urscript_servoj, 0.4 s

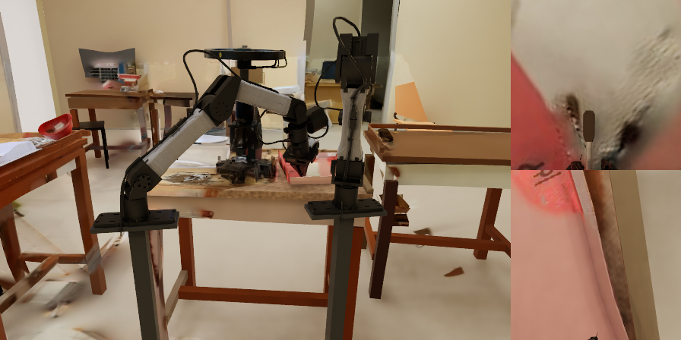R joints -24 78 64 -60 0 0, 257 -397 134, 24 -11 -96, -41 -91 0, 0. L joints -68 143 124 -52 -13 -30, 243 -223 23, 32 -21 -93, -59 -81 -2, 10. Camera -873 83 413, 94 -12 -31, -13 -99 0
servoj([-0.4195, 1.3571, 1.1097, -1.0458, 0.0040, -0.0066]) # right
rq_move(255) # right
servoj([-1.1873, 2.4913, 2.1578, -0.9132, -0.2222, -0.5256]) # left
rq_move(228) # left

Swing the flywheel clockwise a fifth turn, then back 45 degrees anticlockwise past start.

servoj([-1.2192, 2.3803, 2.2178, -1.0450, -0.2907, -0.5282]) # left
rq_move(222) # left
